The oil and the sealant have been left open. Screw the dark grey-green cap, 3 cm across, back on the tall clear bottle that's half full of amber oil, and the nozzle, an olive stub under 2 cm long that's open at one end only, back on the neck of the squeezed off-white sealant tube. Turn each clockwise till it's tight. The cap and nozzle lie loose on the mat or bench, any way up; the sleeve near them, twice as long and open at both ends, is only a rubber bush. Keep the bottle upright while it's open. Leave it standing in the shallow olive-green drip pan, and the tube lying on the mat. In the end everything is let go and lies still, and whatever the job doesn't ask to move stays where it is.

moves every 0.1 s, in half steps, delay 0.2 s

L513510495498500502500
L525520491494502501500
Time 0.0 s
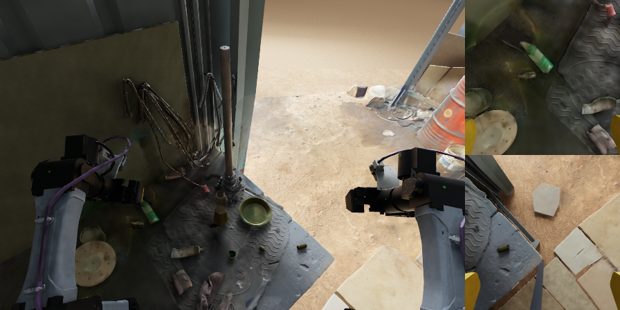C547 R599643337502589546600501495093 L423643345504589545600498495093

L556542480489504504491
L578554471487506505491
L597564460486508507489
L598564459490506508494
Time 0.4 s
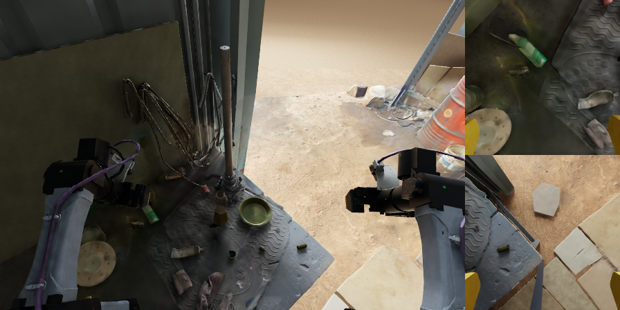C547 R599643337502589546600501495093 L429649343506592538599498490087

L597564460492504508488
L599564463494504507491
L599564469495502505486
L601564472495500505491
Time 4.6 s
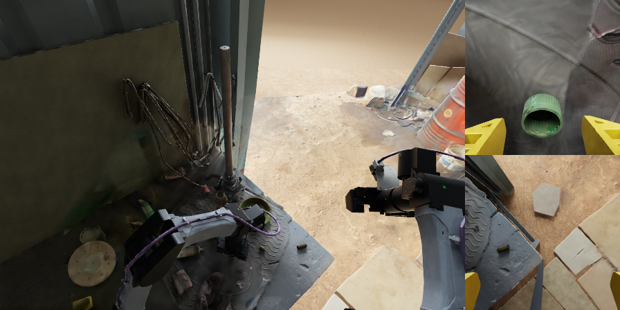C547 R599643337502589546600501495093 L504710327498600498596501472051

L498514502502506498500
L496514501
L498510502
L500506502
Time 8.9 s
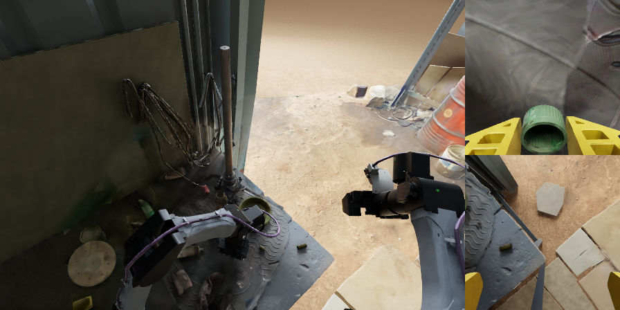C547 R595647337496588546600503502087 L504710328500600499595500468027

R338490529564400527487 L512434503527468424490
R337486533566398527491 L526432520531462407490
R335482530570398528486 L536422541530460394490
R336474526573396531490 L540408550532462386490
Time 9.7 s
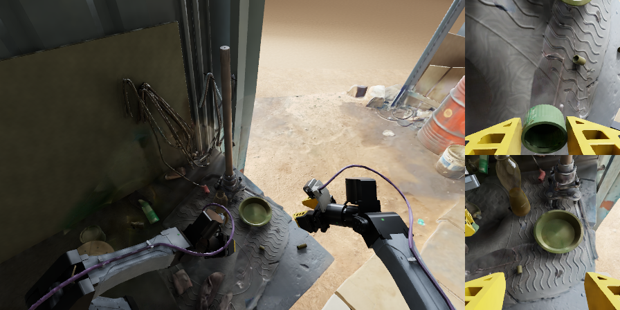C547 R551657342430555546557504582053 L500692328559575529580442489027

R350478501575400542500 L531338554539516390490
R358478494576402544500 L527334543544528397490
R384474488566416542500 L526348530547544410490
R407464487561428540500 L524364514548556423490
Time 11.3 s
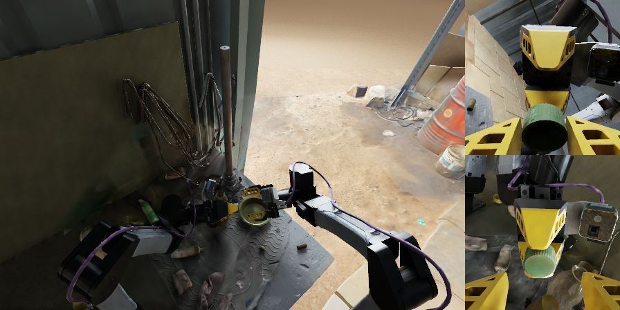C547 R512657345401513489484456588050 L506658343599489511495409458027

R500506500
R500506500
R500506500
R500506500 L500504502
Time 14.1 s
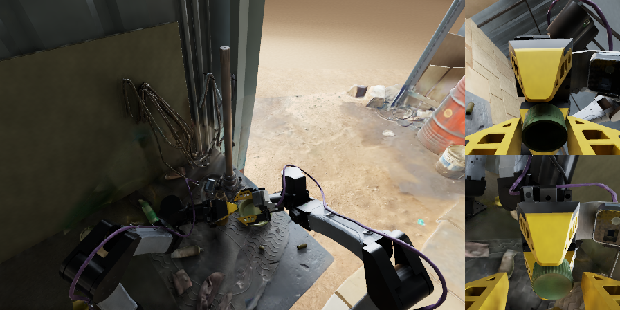C547 R506659343402514488483459590050 L505657343599488511494410456027

R499492506
R499494504
R500494502
R500494502
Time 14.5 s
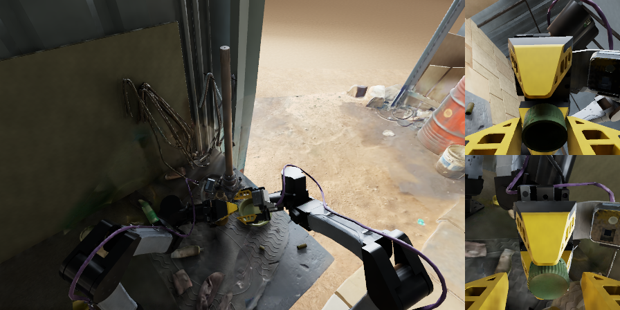C547 R506659343402514490485458589050 L505657343599488511494410456027

R500496500
R500496498
R498496498
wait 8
R502498500500500500460
R502498500500500500460
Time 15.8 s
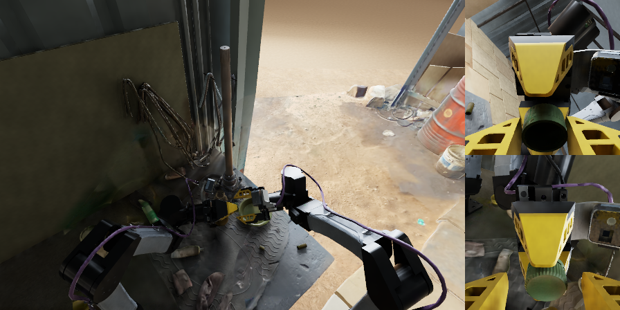C547 R506658344401514490485457589050 L505657343599488511494410456027

R502498500500500500469
R500498500500498500473
R500498500500498500473
R502498500500500500473
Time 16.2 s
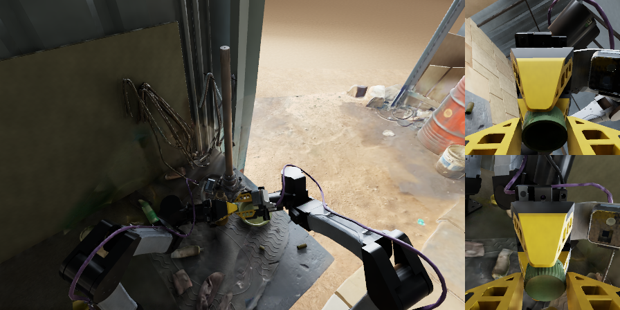C547 R506658344401514490485457589027 L505657343599488511494410456027

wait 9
L500500498500500500520
L500500500500500500520
L500500500500500500518
hold
R498496500
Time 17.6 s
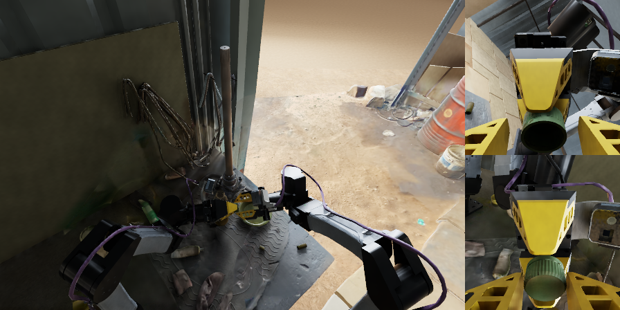C547 R506659344401514490485457589027 L505657343599488511494410456046

R498496500
L490502498
R500496500 L478504497
R500496500 L461506493
L448510486504500501500
R502496500509504496490 L442528475521500507500
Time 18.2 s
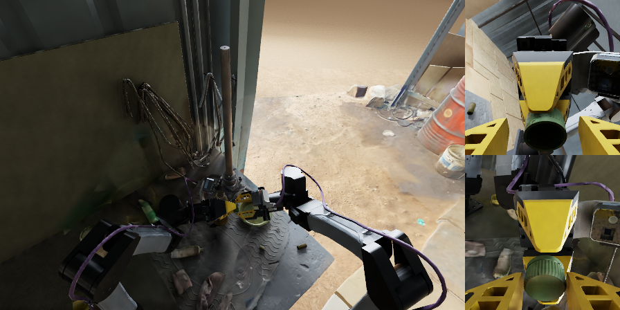C547 R506659344401514490485458589027 L504658344599488512494410457046

R502496500515510489490 L442536464540500513500
R508496500531522470490 L435556469571496522519
R512500501546530451490 L428570475596494528519
R521510499555528430490 L423582503614494530524
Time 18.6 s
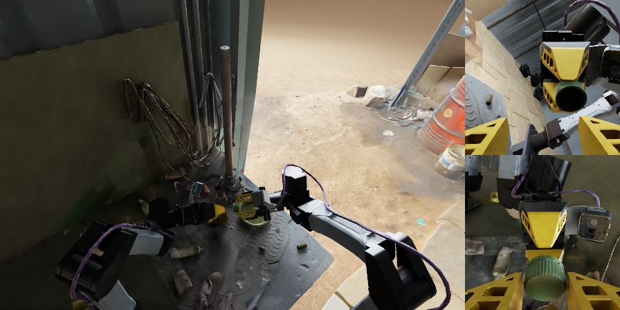C547 R506657343402517493486454588027 L494664344599492515500412453051

R531524499556524414490 L429592525620498531515
R545546500550514398490 L441598550620504529510
R558560497544504387490 L454584566623510526500
R571564494536492379490 L472552561611512519500
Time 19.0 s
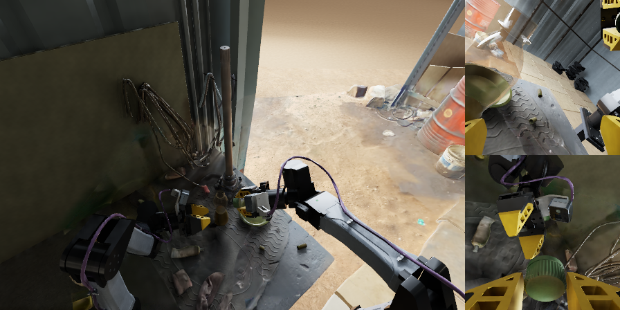C547 R507649343409540513481434572027 L481679347598500519516441421079

R578572491527482373490 L482534545591512514500
R582584490515476372490 L495514515561512510500
R587584485508470373490 L500504502539510507500
R582574482502472394490 L502504492522506503500
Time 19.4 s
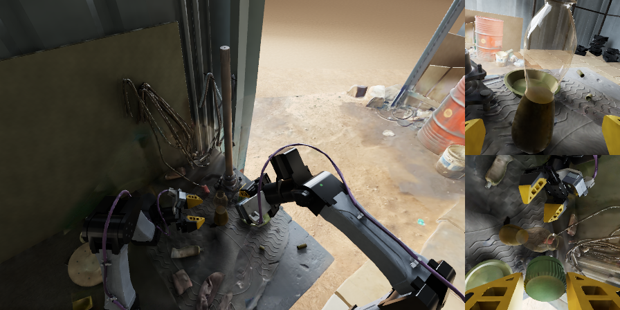C547 R512646343436573525447435554027 L476689359599502517517484403081

R574562482497476413490 L500506492510504502500
R559552485493484439490 L500508492
R539544490493492457490 L499506494
R524540495494496472490 L499506494
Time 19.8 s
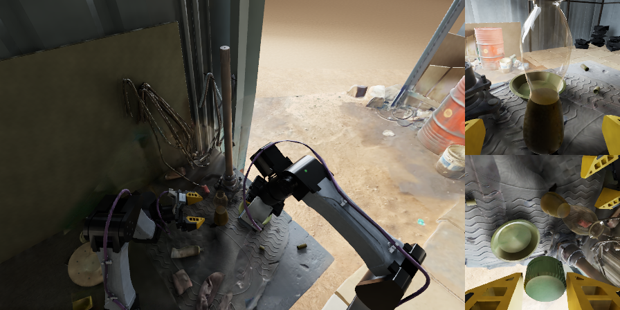C547 R519650341469592524418461542027 L476689359599501515515497401081

R515536497493496478490 L499506496
R508534500494498482490 L501506496
R506534499493498484490 L500506498
R504528501495498487490 L500506498
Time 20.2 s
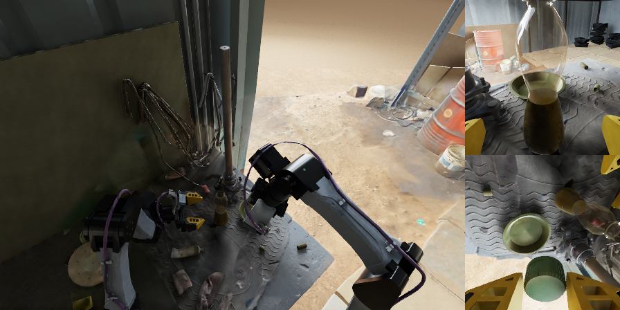C547 R522651340476594524414468540027 L476689359599501514514500401081

R504520499496498491490 L500506498
R504510499 L500504498
R502504498 L500504498
L500504498
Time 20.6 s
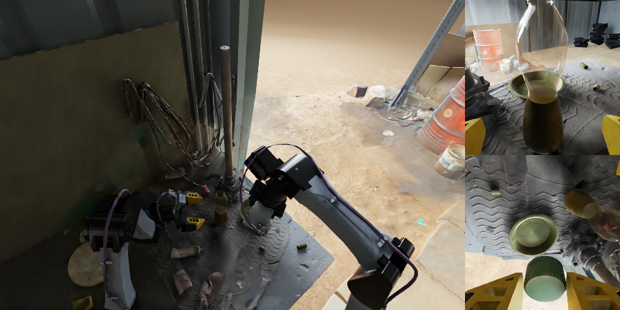C547 R522654341481596521412474540027 L476689359599502514514499401081

hold
hold
hold
hold
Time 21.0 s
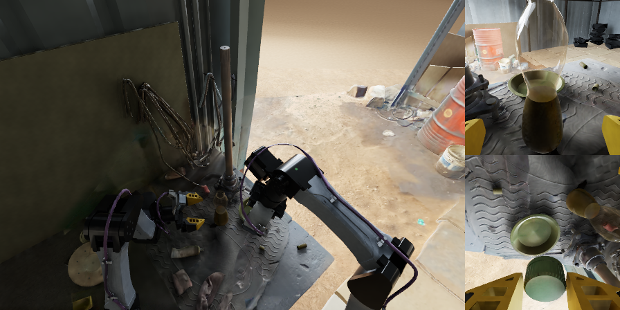C547 R523654341482596521412475540027 L476690359599502514514498401081

hold
L510500502
L518500502
L539504507
L559504511
L574502517
L576496525504494499500
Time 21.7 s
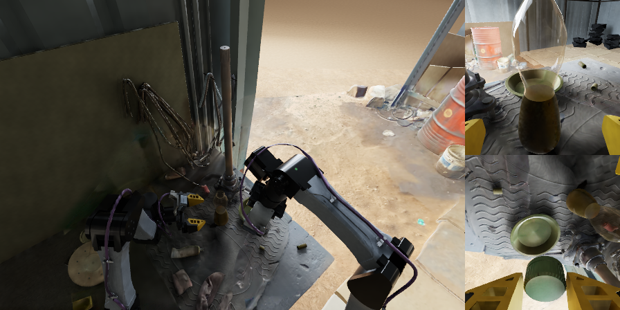C547 R523654341482596521412475540027 L478691358599502513513496401081

L568490534506490499500
L562488535506490499500
L548488531507490497500
L537490529504490499500
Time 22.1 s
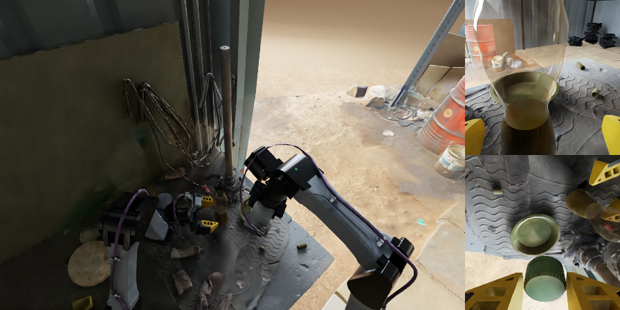C547 R523654341482596521412475540027 L489693358599503511511496401081

L523490524502492498500
L516484522505494497500
L512484519505494497500
L511486517505496497500
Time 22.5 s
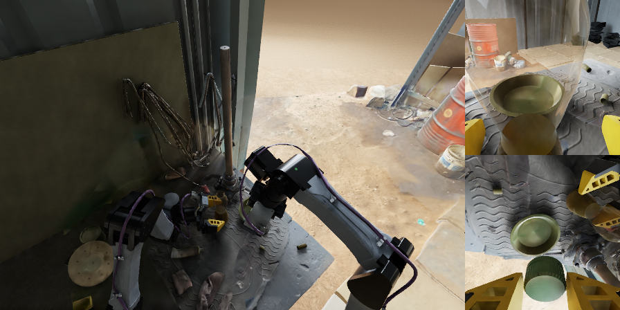C547 R523654341482596521412475540027 L494694360599504513513496401081

L511484515505496497500
L511484515505496497500
L509484512505498497500
L506488508
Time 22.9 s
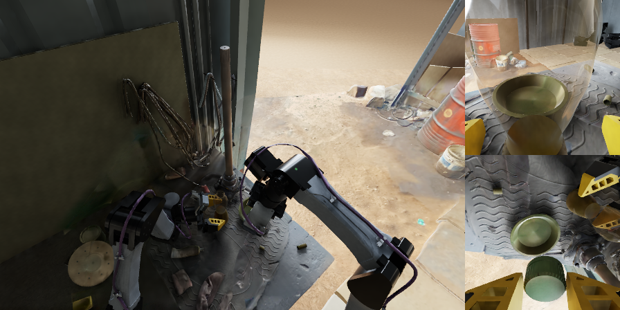C547 R523654341482596521412475540027 L494694361599503514514496401081

L501492504
L500496502
hold
hold
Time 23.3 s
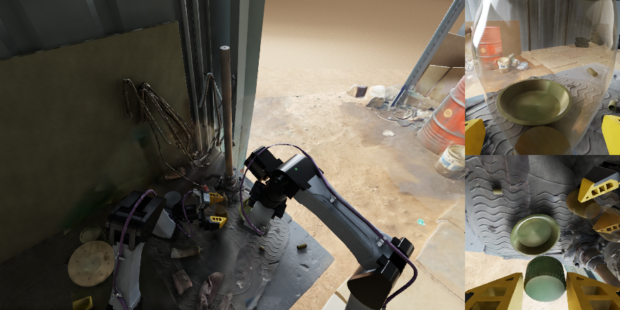C547 R523654341482596521412475540027 L495692362599502515515496401081

hold
hold
hold
hold
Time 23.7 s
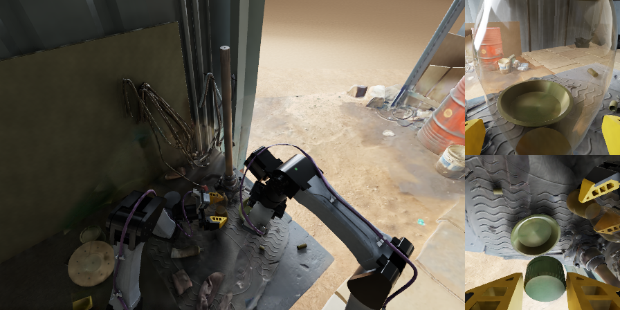C547 R523654341482596521412475540027 L495692362599502515515497401081

L500500500500500500460
L500500500500500500460
L500500500500500500460
L500500500500500500478
L500500500500500500479
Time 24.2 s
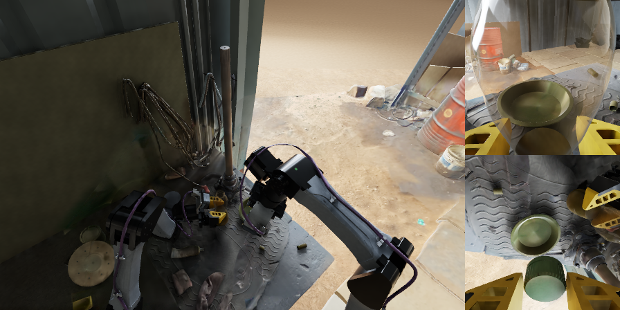C547 R523654341482596521412475540027 L495692362599502515515497401042

L500500500500500500480
L500500500500500500480
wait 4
R500498500502500502490 L500492498
R500494500 L500484500
R500488500507500506490 L500468500
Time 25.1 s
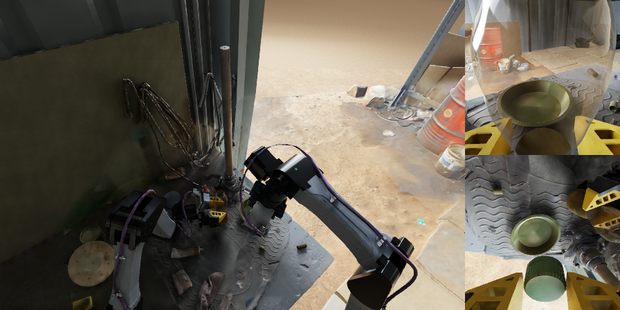C547 R523655340482596521412475540027 L495692362599502515515497401041

R500478500512500511490 L500452500
R502474500512500511490 L506442493502500502490
R500462502515500514490 L511432488
R497456505517500514490 L529430470510506502490
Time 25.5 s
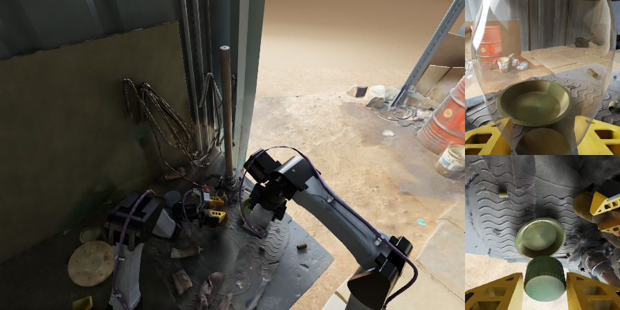C547 R524657340484597518411478541027 L495691362599503515515495401041

R497460503515500514490 L543438454511508505490
R497466503512500511490 L558456443511512507490
R497468503512500511490 L563470438512512509490
R497468503512500511490 L565494441512512509490
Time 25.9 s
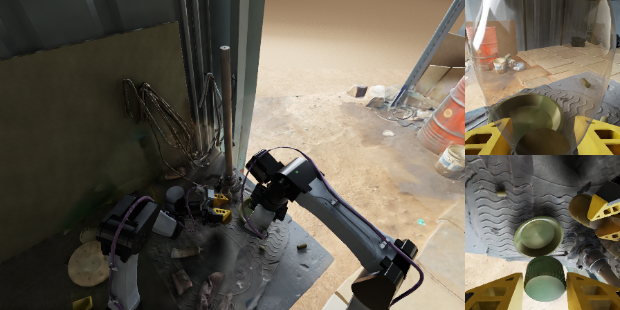C547 R524656339482596521412475540027 L501683358599504511511497401040

R497472503510500509490 L566508445514512509490
R497480503507500506490 L565514449517510508490
R497494503 L564516451517510508490
R497500503 L554520463515508507490
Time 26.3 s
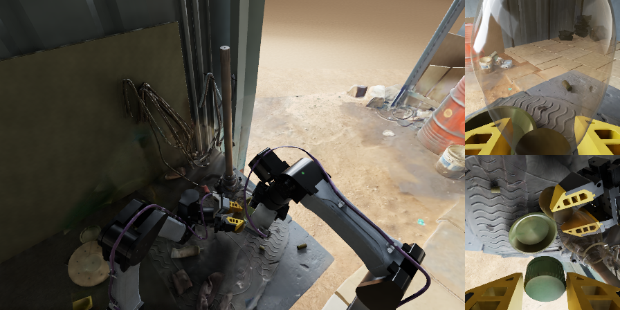C547 R524653339479595525413470539027 L512684349600508502502500400040

L545526473513506505490
L526520492512502503490
L512510501510500500490
L505494505513498499490
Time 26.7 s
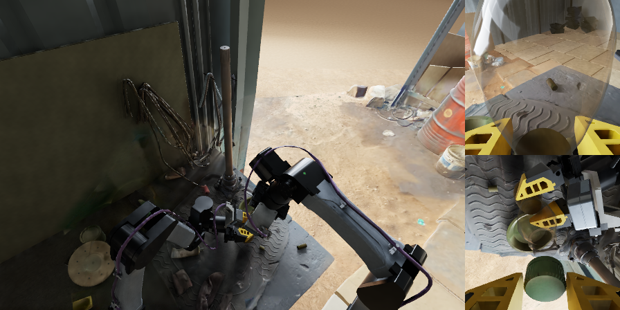C547 R523652340478594525413469539027 L521689342599512496496502400040

L505484505513500497490
L503482503511500496490
L504482501511502496490
L504482501511502496490
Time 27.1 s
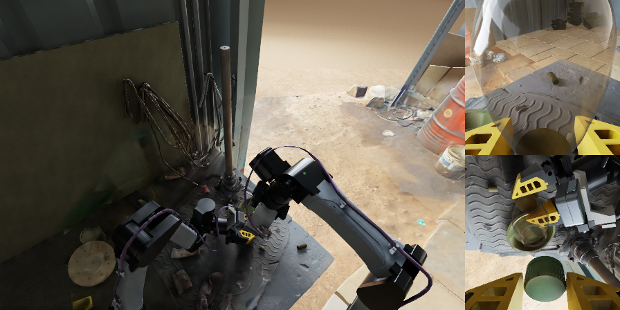C547 R523652340478594525413469539027 L522692342599514498497503400040

L504482501511502496490
L504482501509502496490
L504484499507502495490
L502486498505502497490
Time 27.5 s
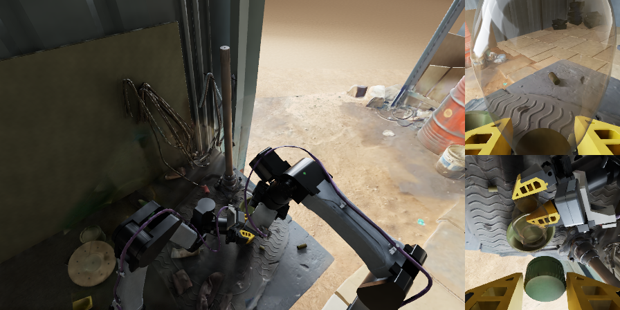C547 R523652340478594525413469539027 L522692342599514498497505400040

L502488498
L500488500
L500488500
L500490498
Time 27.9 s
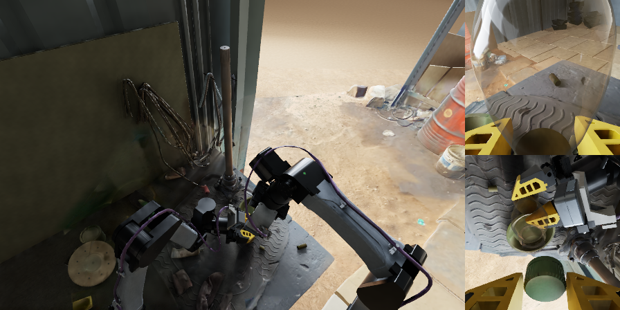C547 R523652340478594525413469539027 L522691342599514498497506400040

L500490498
L500490498
L500490498
L500490498
L500492498
L500492498
L500494498
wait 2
